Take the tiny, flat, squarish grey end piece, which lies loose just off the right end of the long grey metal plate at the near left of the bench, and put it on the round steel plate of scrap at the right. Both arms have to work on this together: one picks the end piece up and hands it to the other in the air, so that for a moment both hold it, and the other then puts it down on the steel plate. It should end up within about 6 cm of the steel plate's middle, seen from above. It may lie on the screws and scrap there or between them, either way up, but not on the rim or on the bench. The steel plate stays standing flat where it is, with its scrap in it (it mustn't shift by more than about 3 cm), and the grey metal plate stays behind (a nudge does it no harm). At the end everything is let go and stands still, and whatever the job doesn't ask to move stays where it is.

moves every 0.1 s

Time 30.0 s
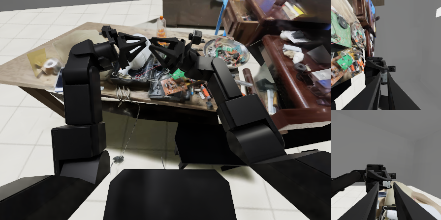C560 R486561345412453508516487598029e567590279 L483562347592494538499401488013e434600260

R496498501
R494497501
R495497501
R496498501
R497499501
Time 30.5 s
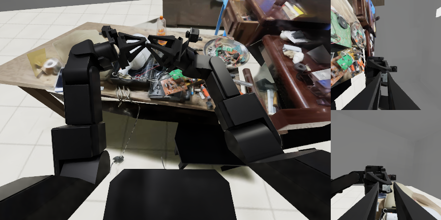C560 R484560345412453507516487598029e565590280 L483562347592494538499401488013e434600260

R498500501
hold
hold
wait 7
R500502500
R500503500
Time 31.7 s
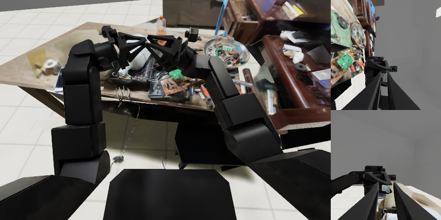C560 R484560345413452508516487598029e565590280 L483562347592494538499401488013e434600260

R500503500
R500503500
R500502500
R500502500
R500502500
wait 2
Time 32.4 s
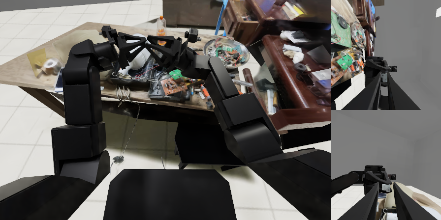C560 R484560345412452508516487598029e565590280 L483562347592494538499401488013e434600260

hold
R501501500500500500495
R500501500500500500495
R500501500500500500490
R500500500500500500490
R500500500500500500490
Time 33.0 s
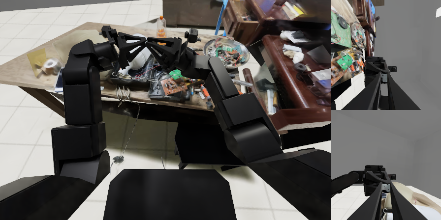C560 R484560345412452508516487598015e565590280 L483562347592494538499401488013e434600260

R500500500500500500492
R500500500500500500493
R501500500500500500495
R500500500500500500495
R500499500500500500505
